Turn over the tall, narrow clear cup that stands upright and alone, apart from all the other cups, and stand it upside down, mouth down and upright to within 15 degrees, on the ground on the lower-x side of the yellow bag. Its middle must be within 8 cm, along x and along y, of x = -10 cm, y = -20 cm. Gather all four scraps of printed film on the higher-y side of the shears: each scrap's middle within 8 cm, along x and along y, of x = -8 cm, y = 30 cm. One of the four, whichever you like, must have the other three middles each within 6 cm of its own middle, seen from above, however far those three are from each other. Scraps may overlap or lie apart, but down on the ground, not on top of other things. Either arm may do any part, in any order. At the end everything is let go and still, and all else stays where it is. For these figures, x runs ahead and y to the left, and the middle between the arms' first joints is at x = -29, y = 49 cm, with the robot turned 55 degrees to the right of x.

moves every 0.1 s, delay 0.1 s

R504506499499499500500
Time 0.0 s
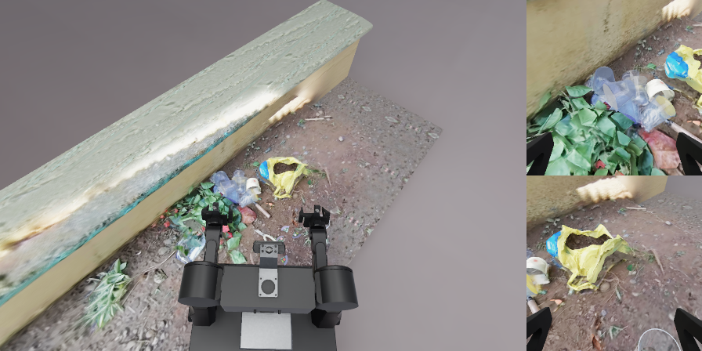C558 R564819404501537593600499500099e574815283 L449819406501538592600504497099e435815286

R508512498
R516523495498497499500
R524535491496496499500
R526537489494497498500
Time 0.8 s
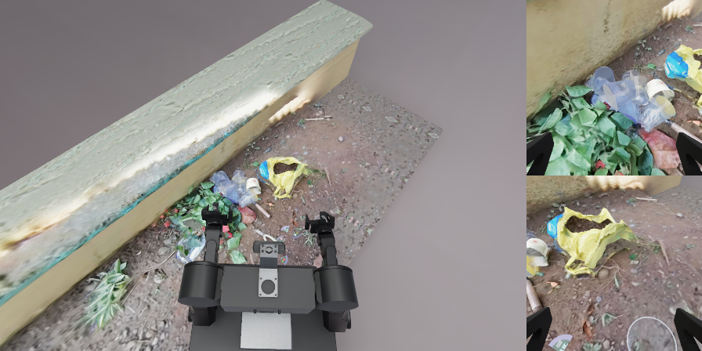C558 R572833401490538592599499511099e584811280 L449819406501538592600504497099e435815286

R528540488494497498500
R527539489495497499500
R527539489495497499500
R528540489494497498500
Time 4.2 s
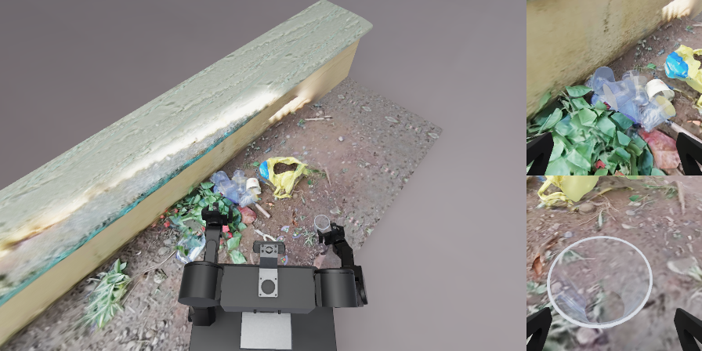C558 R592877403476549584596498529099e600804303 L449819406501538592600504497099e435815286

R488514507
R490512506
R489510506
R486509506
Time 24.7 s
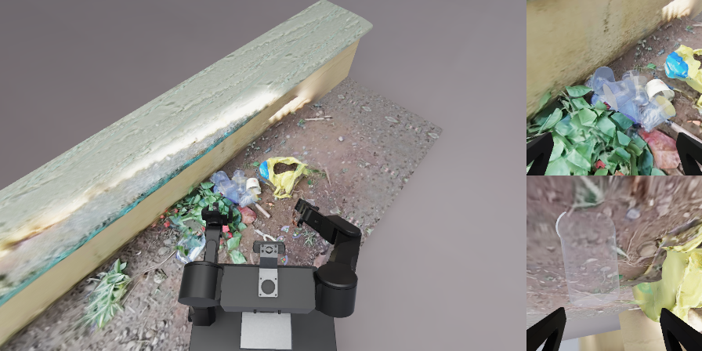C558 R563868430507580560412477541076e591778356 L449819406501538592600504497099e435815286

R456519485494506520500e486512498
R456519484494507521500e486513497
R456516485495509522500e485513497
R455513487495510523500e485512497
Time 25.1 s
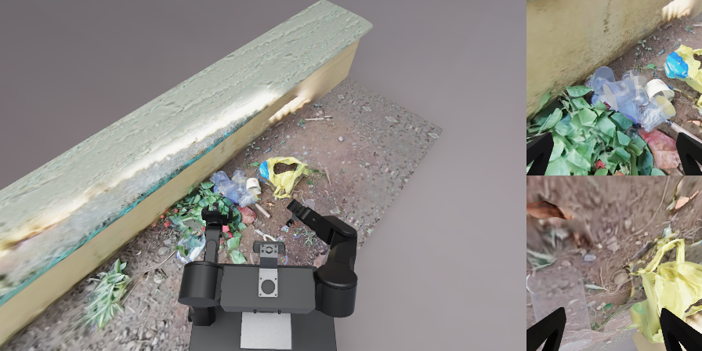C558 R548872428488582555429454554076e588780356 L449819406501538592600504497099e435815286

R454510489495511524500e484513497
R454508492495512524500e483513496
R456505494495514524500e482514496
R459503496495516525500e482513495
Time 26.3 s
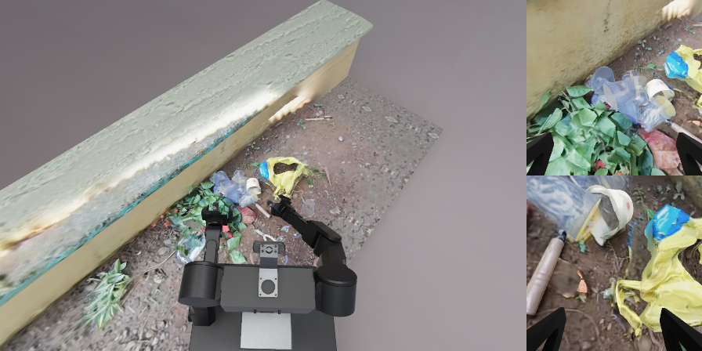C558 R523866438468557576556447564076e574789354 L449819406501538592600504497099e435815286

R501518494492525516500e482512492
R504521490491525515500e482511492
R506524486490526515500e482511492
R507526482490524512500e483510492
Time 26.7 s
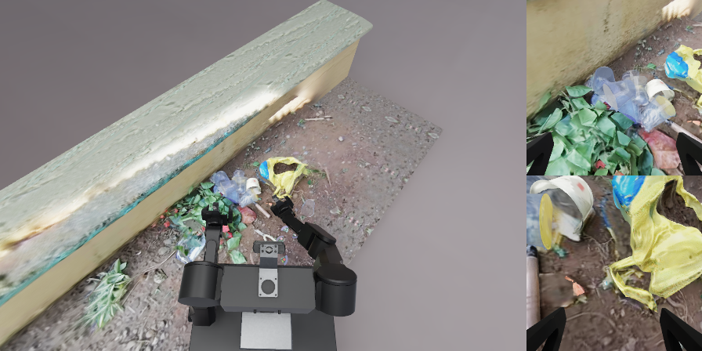C558 R529870439485558580587469538076e569792352 L449819406501538592600504497099e435815286

R506529478489523511500e483510492
R504531474489522511500e482510492
R503531471489522510500e483509492
R501531468488520508500e484509492
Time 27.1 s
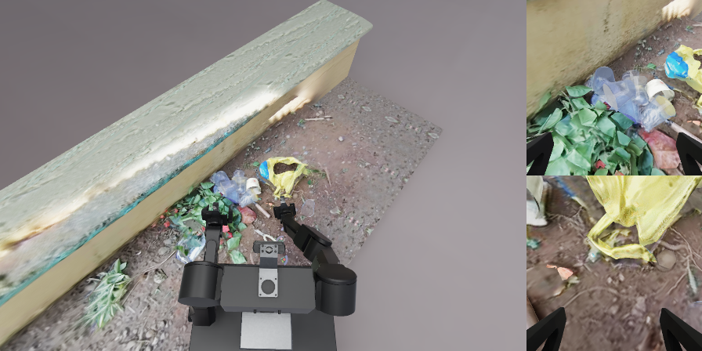C558 R536879433503568573599488507076e565794351 L449819406501538592600504497099e435815286

R499530467488518508500e485509492
R497528466489517508500e485508492
R496527466489516506500e486507492
R494525466489513505500e486507493
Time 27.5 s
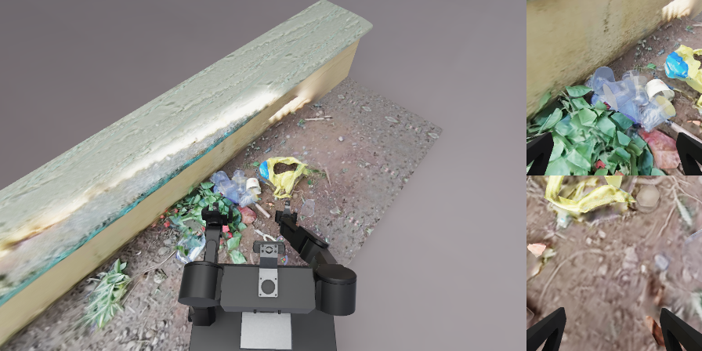C558 R540886425512577563599497484076e562795350 L449819406501538592600504497099e435815286

R490523468490511505500e487506494
R489519471492508503500e488506493
R490518473492508503500e490506494
R488515477494505503500e492505494
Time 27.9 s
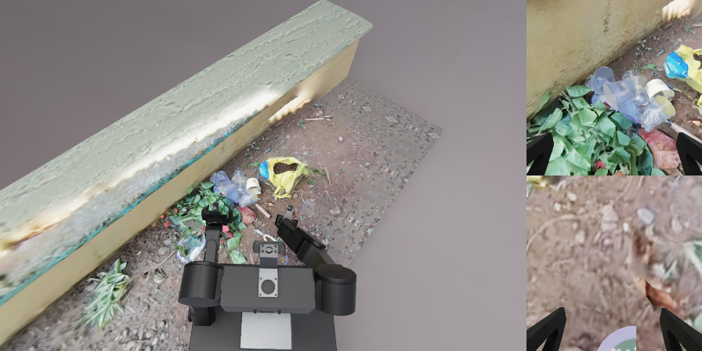C558 R540892416518584551594500467076e559796349 L449819406501538592600504497099e435815286

R489512481496503503500e494504495
R490509485497500501500e496504495
R492507488
R492506489
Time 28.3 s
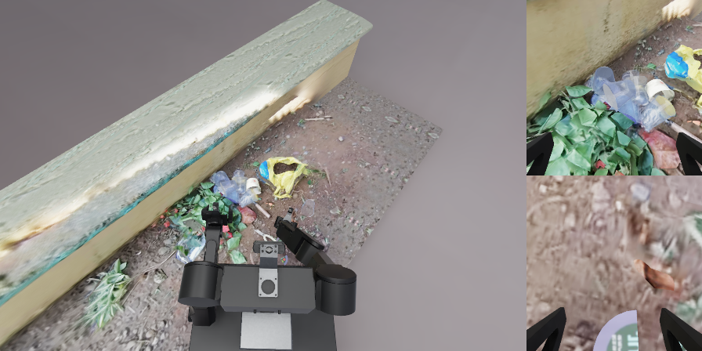C558 R540894414518586548593501463076e558796348 L449819406501538592600504497099e435815286

R491506490
R492507489
R492505492
R492502496
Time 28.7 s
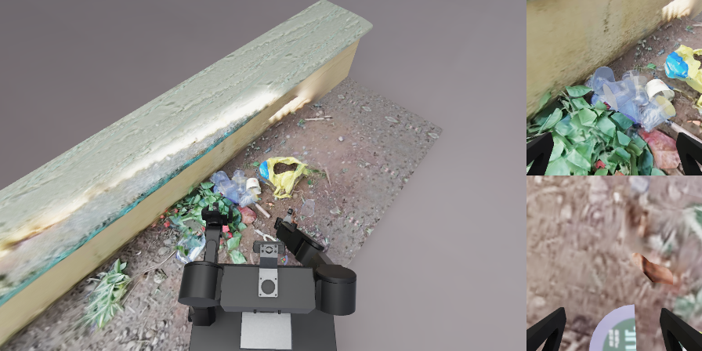C558 R539895412518586547593501463076e558797348 L449819406501538592600504497099e435815286

R495500499
hold
hold
hold
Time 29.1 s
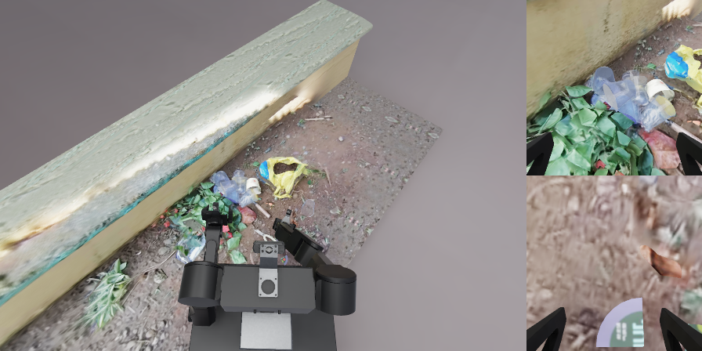C558 R538895412517586547593501464076e557797347 L449819406501538592600504497099e435815286

R500503495499500500484
R500506489499501500484
R501508487499501500493
R500508488498500501500
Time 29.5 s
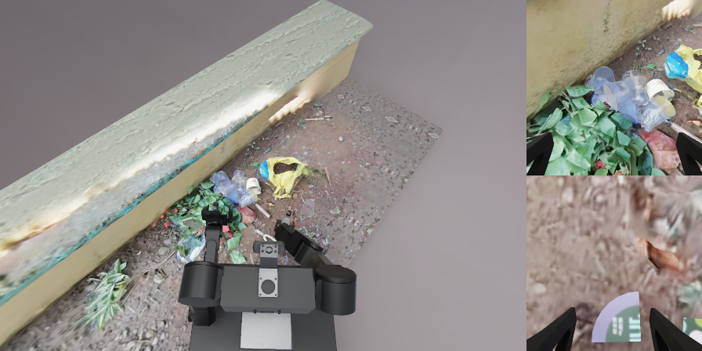C558 R538897408518587546593500464059e557798346 L449819406501538592600504497099e435815286

R502505493
R503503496
R504504495
R504505493498501500500
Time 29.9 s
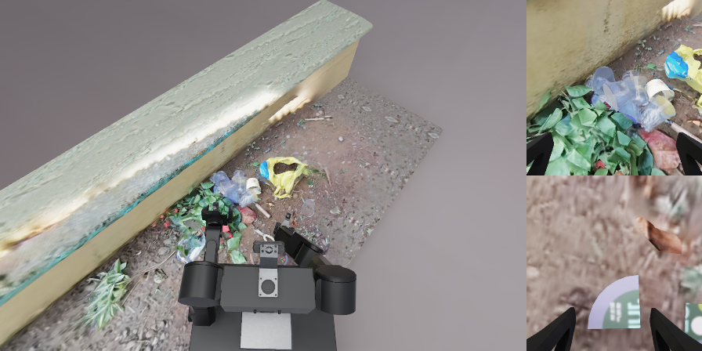C558 R537898407518587546593500464060e557799345 L449819406501538592600504497099e435815286

R504505493498501500484
R505506493498501500484
R504505494499500500491
R504504494
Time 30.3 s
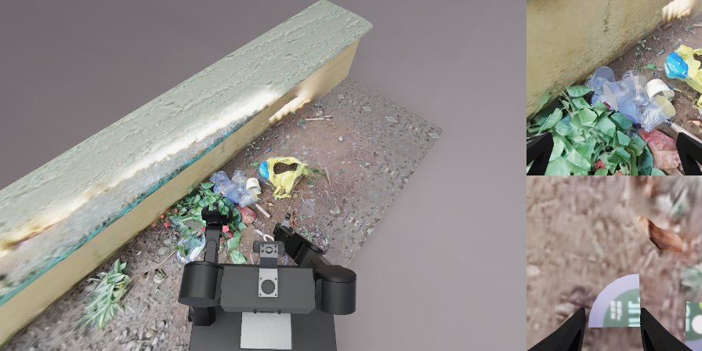C558 R537898406518587545593500464044e557799345 L449819406501538592600504497099e435815286

R504504495499501500489
R505504495499501500489
R505502498499501500493
R504500501500500500493
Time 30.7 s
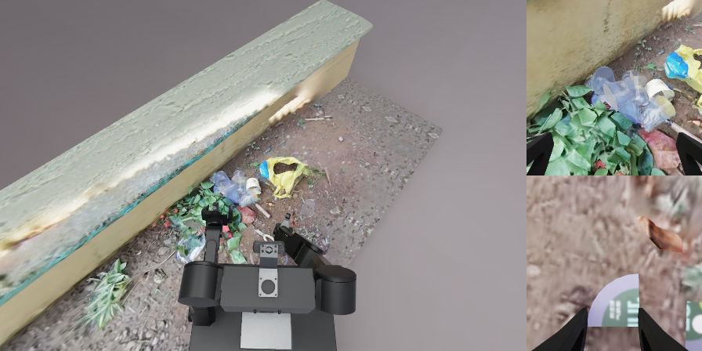C558 R537898406518587545593500464040e558799345 L449819406501538592600504497099e435815286

R503495508501500500493
R503491514502500500490
R503481515
R503474513
R503477515504499501490
R503488512503499501490
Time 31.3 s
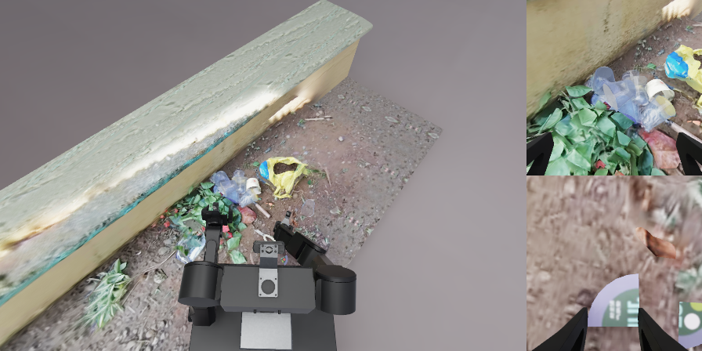C558 R537892409517587546593501463040e560799345 L449819406501538592600504497099e435815286

R503495506
R505496505
R505496505
R506497505
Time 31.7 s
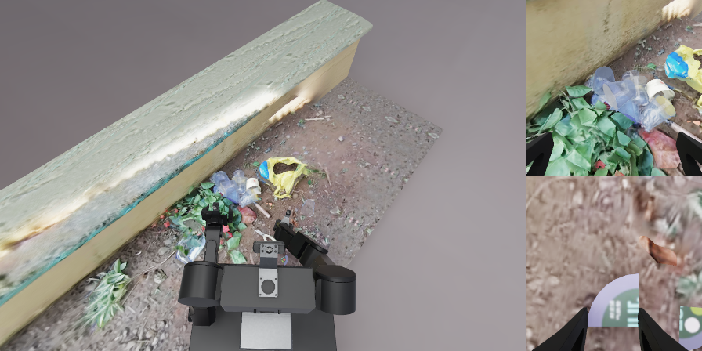C558 R536892409516587546593502464040e562799344 L449819406501538592600504497099e435815286

R506497505
R506498504
R503498503
hold
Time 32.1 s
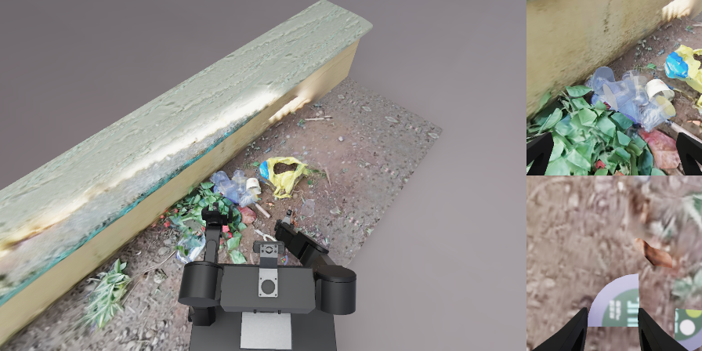C558 R538892409517587546593501464040e563799344 L449819406501538592600504497099e435815286

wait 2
R498498499501498500490
R495496497501495500490
R490494491500488500490
R486493485500483500490
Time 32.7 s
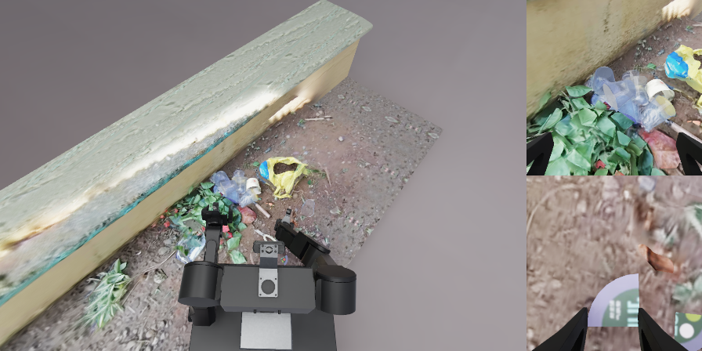C558 R536889410514586549596501471040e566799344 L449819406501538592600504497099e435815286

R483496479500481500490
R481499476499480500490
R479500477499480501490
R480501479499480501490
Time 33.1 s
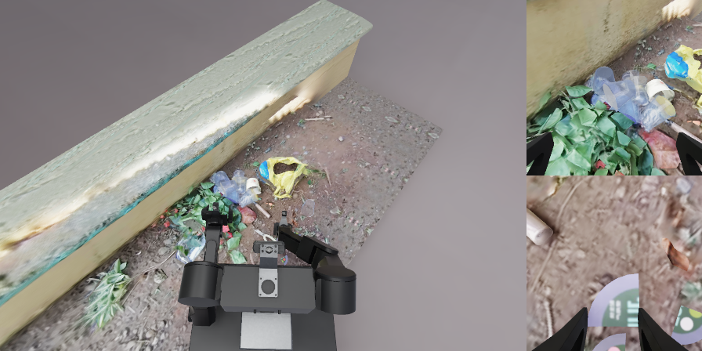C558 R530887404501586551600500498040e574798342 L449819406501538592600504497099e435815286

R483503478499481500490
R485504479499481500490
R484503481499480500490
R486501483500481499490
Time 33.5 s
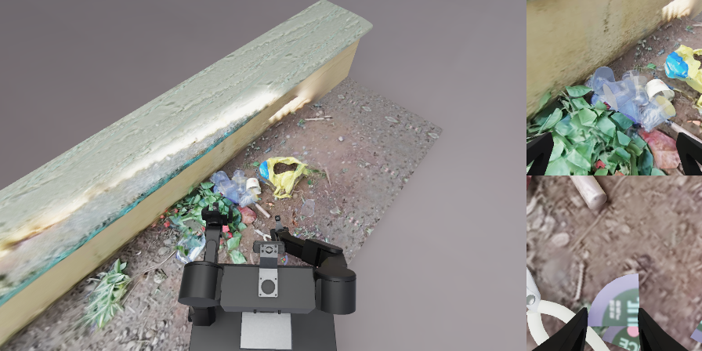C558 R523888396486587548596501527040e578797342 L449819406501538592600504497099e435815286

R486500484500481499490
R485497488500481500490
R485496491501481500490
R486497491501481500490
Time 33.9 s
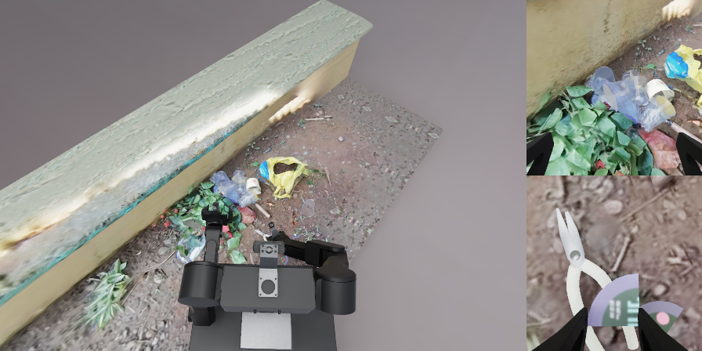C558 R517889389474587541585501552040e579795344 L449819406501538592600504497099e435815286

R486498489501481499490
R487498490501481499490
R486497490500481500490
R487498491501482500490
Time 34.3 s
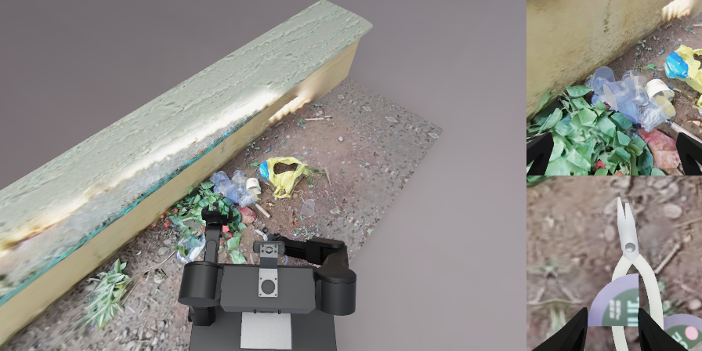C558 R510889382463587532567501574040e579793347 L449819406501538592600504497099e435815286

R487498491501482499490
R486499490501481499490
R483498491501481500490
R481498492501481500490
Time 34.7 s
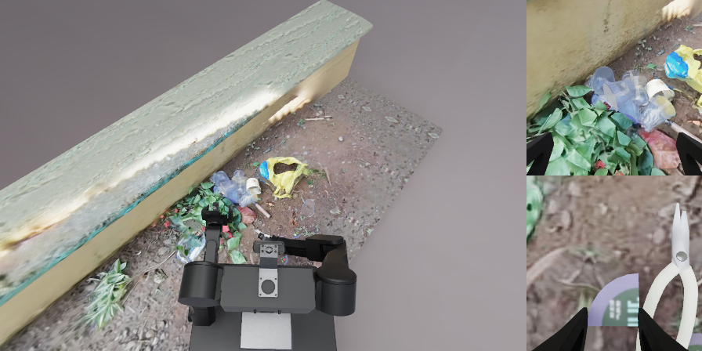C558 R507890375457588520544501590040e577791351 L449819406501538592600504497099e435815286

R476503491502482500490
R475509490502483500490
R479515491500488500490
R484518496501493500490
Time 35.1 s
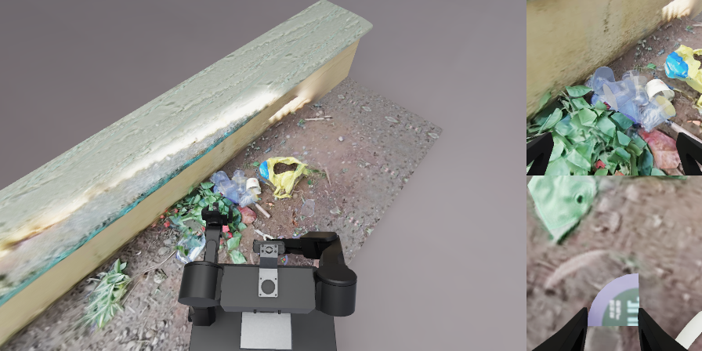C558 R499893369452587509522502598040e570790353 L449819406501538592600504497099e435815286

R492512501502498499490
R496506499500500499515
R495503495499499500515
R496503495499500500511
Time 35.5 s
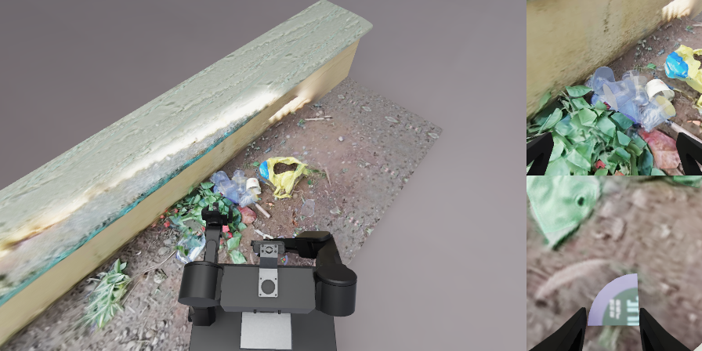C558 R499895372453587510520499598052e566790354 L449819406501538592600504497099e435815286

R494502495
R493501495
R493501495
R494501496
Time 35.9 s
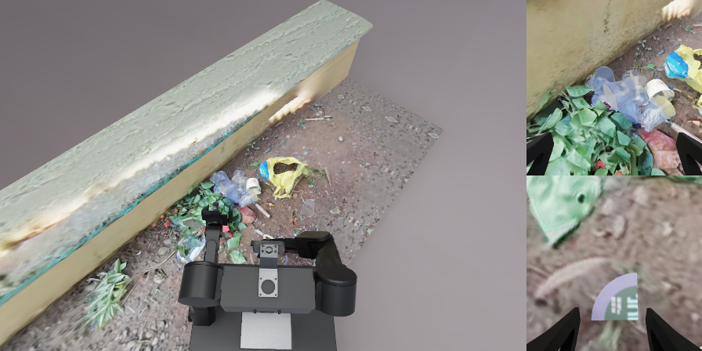C558 R498895371452587510520500598053e565791354 L449819406501538592600504497099e435815286

R498495499
R501490501
R504478502
R511468507
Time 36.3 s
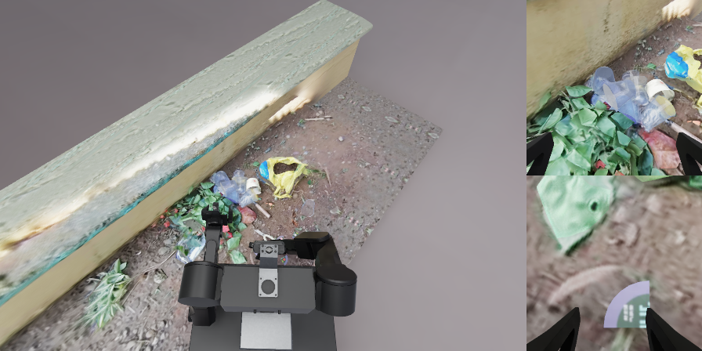C558 R496893367453588508519501598053e566790354 L449819406501538592600504497099e435815286

R513475512
R507484516
R501493508
R501495506
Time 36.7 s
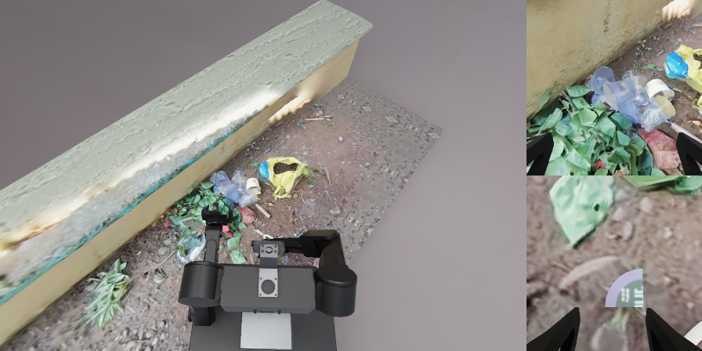C558 R499888369453588509519501598053e572788355 L449819406501538592600504497099e435815286

R501495507
R501495507
R501495507
R501496506
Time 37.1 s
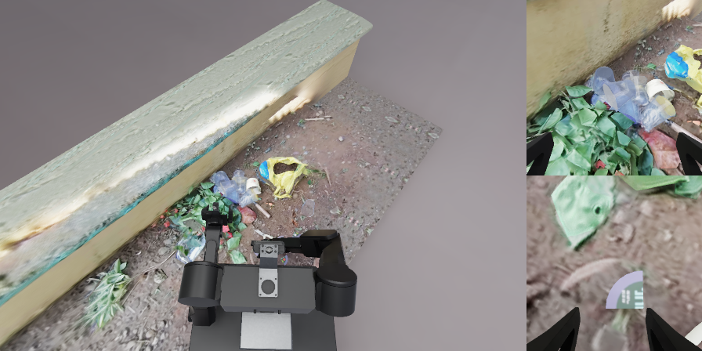C558 R498887369452587509519501598053e572788355 L449819406501538592600504497099e435815286

R503499504
R504501502
R504501502
R503501502
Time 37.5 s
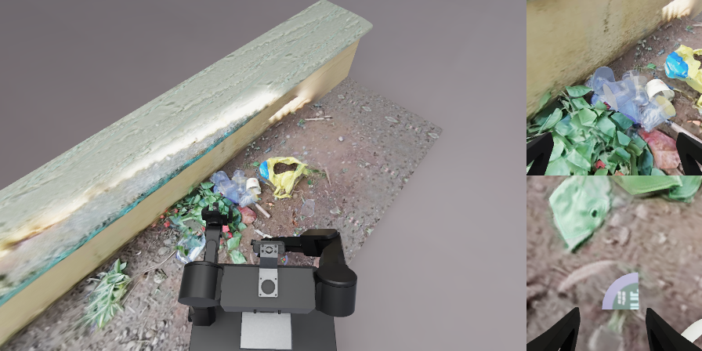C558 R499887370452587509520501598053e572787356 L449819406501538592600504497099e435815286

hold
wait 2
R503500500499503498508
R507500499497506496508
R510500497496508495505
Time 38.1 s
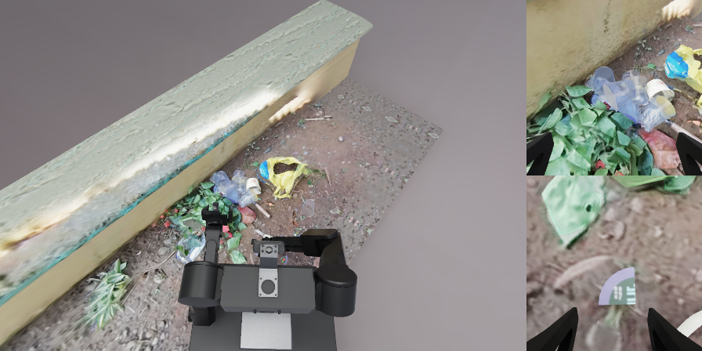C558 R501887371456589510524501597060e573787355 L449819406501538592600504497099e435815286

R511501495495510494500
R513501492493512494500
R514502491492513493500
R515504488492514492500
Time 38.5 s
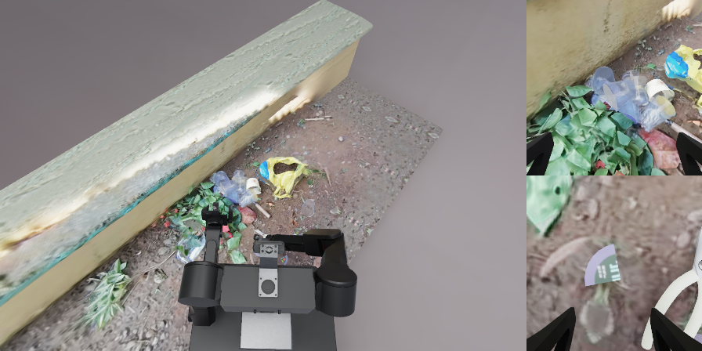C558 R508886374468594510542504591060e576787355 L449819406501538592600504497099e435815286

R515505484491514492500
R513505483491514493500
R514505486492514492500
R515505486491514492500
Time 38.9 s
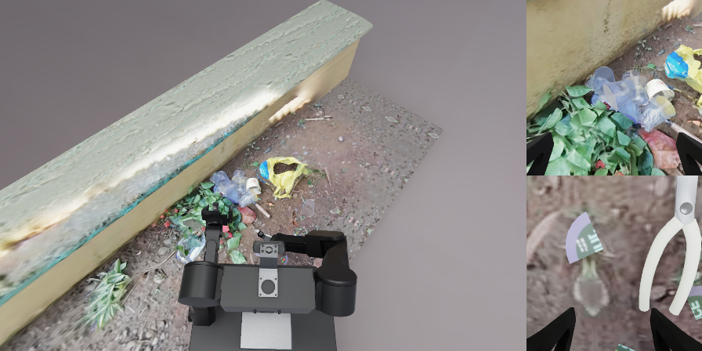C558 R515887372483598506562506578060e579788353 L449819406501538592600504497099e435815286

R514505486491514492500
R516505487491514492500
R516505487491514492500
R517506487492514491500
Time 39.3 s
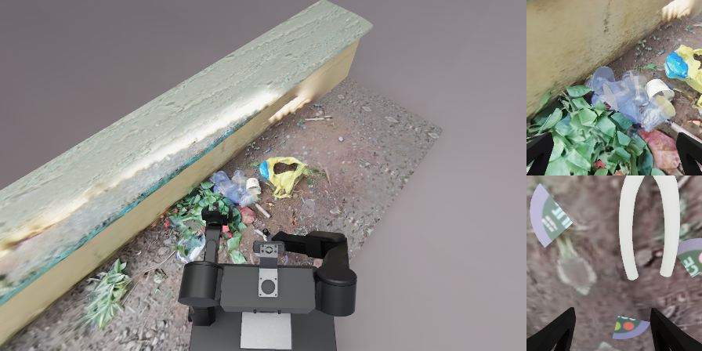C558 R522886371496600496578505563060e579789352 L449819406501538592600504497099e435815286

R516506487492514491500
R515512487492513492500
R513515489494510494500
R510516488495508495500
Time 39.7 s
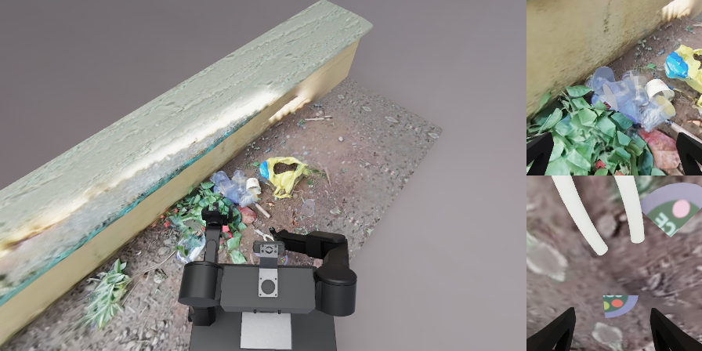C558 R532888370507599488589500546060e580789351 L449819406501538592600504497099e435815286

R499511487496504498500
R494511488497502500500
R494511489497501500500
R497512488497501499500
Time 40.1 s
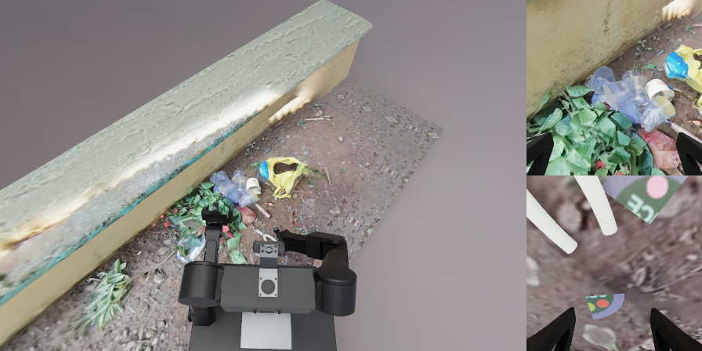C558 R534891370509598485591498542060e579790350 L449819406501538592600504497099e435815286

R497512488
R496512487497501500500
R495511487497501500500
R495511488498501500500
